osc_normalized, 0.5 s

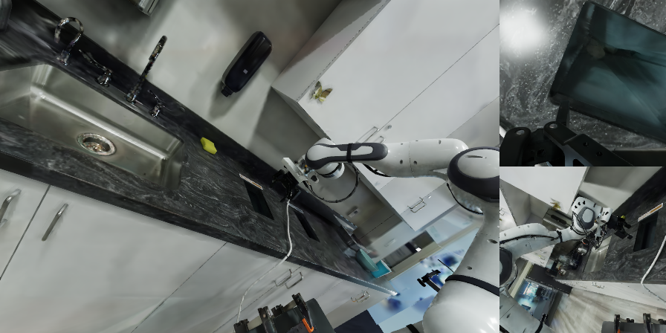R 595 -163 95, 1 -1 -100, 99 12 1, 88. Camera 171 612 362, 63 -73 -28, -43 -62 66

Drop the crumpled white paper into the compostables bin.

[0.008, -0.002, -0.008, 0.000, 0.000, 0.000, -1.00]
